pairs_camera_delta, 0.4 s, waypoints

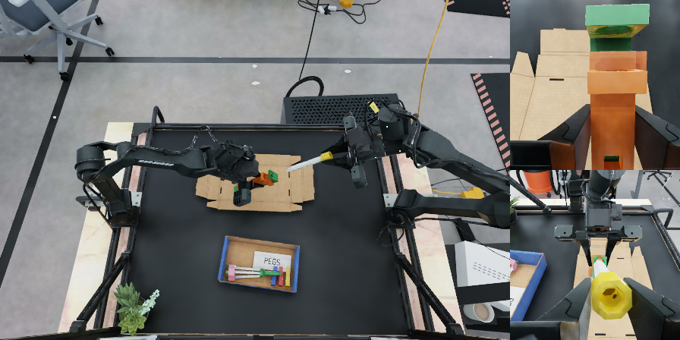R 192 -33 819, -90 19 39, 0 -90 43, 22. L 18 37 980, 77 28 57, -2 91 -42, 26. Camera 1025, 0 -42 -91

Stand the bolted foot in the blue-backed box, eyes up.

R: position x=-10 y=+3 z=+7 rotation rx=-0.3 ry=+0.4 rz=+0.3 grip=-22 | L: position x=-2 y=+1 z=-3 rotation rx=+0.0 ry=+1.7 rz=-1.3 grip=-26
